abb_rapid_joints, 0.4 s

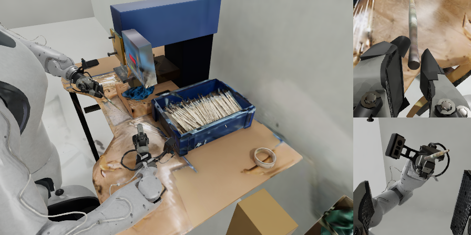R joints -70 -45 48 -82 60 -27 59, 373 -93 146, 25 94 24, -2 25 -97, 63. L joints 138 -19 -106 -128 35 -26 6, 287 172 181, 47 -83 -30, -81 -54 22, 7. Camera 212 -709 751, 35 67 -66, 88 -47 0
T_ROB_R: MoveAbsJ [-69.6,-45.1,47.9,-81.8,59.7,-27.4,58.5], vmax, fine, tool0;
T_ROB_R: g_MoveTo 63.2;
T_ROB_L: MoveAbsJ [138.0,-19.2,-105.8,-127.7,35.1,-25.9,5.7], vmax, fine, tool0;
T_ROB_L: g_MoveTo 7.1;

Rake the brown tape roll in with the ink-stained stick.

T_ROB_R: g_MoveTo 64.1;
T_ROB_L: MoveAbsJ [126.7,-15.1,-92.8,-128.3,34.0,-21.9,7.5], vmax, fine, tool0;
T_ROB_L: g_MoveTo 0.0;
